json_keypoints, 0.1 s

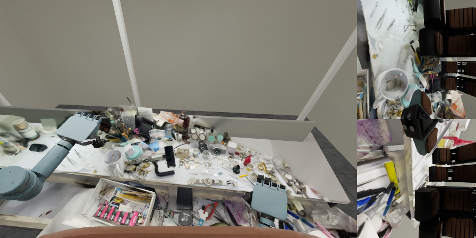R 368 -361 48, 31 -38 -87, -57 65 -50, 6, tips -72 -82 99, -69 -98 103, -44 -102 97, -14 -81 62, 5 -92 52. L 506 329 245, 25 3 -97, 96 11 25, 36, tips -73 78 104, -75 121 111, -53 135 111, -12 83 61, 8 92 53. Base. Camera 57 0 698, 78 1 -63, 1 -100 -1
{"right": {"points": [330.5, -314.7, 152.2, 375.8, -369.3, 54.4, 360.8, -352.2, 41.5], "thumb": [-71.7, -81.9, 99.1], "index": [-68.6, -98.1, 102.9], "middle": [-43.9, -101.8, 96.6], "ring": [-14.1, -81.5, 61.6], "little": [5.4, -91.7, 52.3]}, "left": {"points": [475.8, 326.1, 361.6, 532.5, 332.1, 252.4, 478.9, 326.1, 238.4], "thumb": [-72.7, 78.1, 104.4], "index": [-74.6, 121.4, 110.8], "middle": [-52.8, 135.1, 110.7], "ring": [-12.1, 82.7, 61.5], "little": [8.3, 91.6, 52.6]}, "base": [0.0, 0.0, 0.000]}

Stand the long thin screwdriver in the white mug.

{"right": {"points": [331.0, -316.2, 184.9, 377.3, -368.6, 86.7, 363.5, -352.7, 74.7], "thumb": [-71.7, -81.8, 99.2], "index": [-68.6, -98.2, 103.0], "little": [5.4, -91.8, 52.7]}, "left": {"points": [475.9, 326.1, 361.7, 532.8, 332.1, 252.5, 478.5, 326.0, 238.4], "thumb": [-72.5, 78.2, 104.2], "index": [-74.5, 121.0, 110.6], "middle": [-52.5, 134.4, 110.5], "ring": [-12.1, 82.9, 62.0], "little": [8.3, 91.6, 52.7]}}
